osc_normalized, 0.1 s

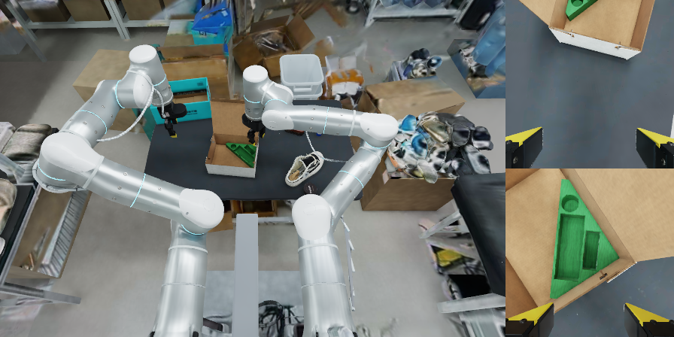R 743 -17 170, 0 0 -100, 77 -64 0, 62. L 739 392 270, 0 0 -100, -99 -12 0, 85. Camera -117 -18 1266, 53 2 -85, 0 -100 -2

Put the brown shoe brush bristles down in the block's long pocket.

[0.002, -0.029, 0.013, 0.000, 0.000, 0.000, -0.44, 0.000, 0.000, 0.000, 0.000, 0.000, 0.000, -0.99]
